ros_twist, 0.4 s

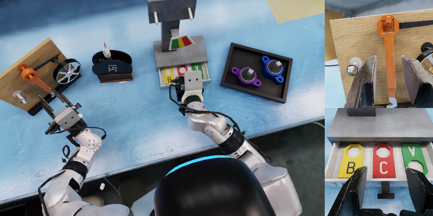R 346 -102 37, 85 -9 -52, -11 -99 0, 46. L 350 297 141, 82 48 31, 53 -84 -10, 28. Camera 80 40 720, 27 -6 -96, -23 -97 0

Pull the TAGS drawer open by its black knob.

right_twist: {linear: {x: 0.014, y: -0.002, z: -0.009}, angular: {x: 0.01, y: -0.02, z: 0.00}}
right_gripper: {position: 0.047}
left_twist: {linear: {x: 0.000, y: 0.000, z: 0.000}, angular: {x: 0.00, y: 0.00, z: 0.00}}
left_gripper: {position: 0.028}
